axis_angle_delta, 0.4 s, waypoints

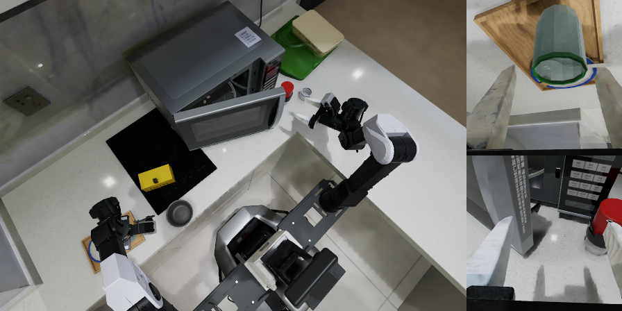R 341 -440 185, 96 22 -19, 22 -98 -1, 80. L 425 355 86, 17 29 -94, -87 49 -1, 68. Camera 164 69 926, 26 -23 -94, -66 -75 0

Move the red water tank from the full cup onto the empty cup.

right position: 2.8 -4.7 -4.0; rotation: 0.37 -0.36 0.86 7.1; gripper: 8.0
left position: 0.0 0.0 0.0; gripper: 6.8
